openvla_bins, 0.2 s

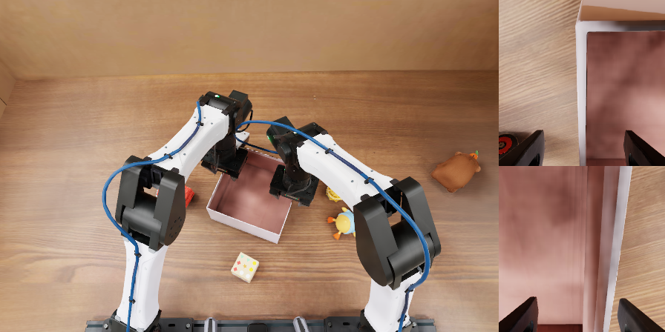R 101 82 827, -2 53 85, 93 31 -18, 52. L -63 20 860, -3 54 84, 93 32 -17, 53. Camera 850, -2 -42 -91

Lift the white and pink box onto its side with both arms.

127 128 128 128 129 128 28 129 128 128 128 128 128 29
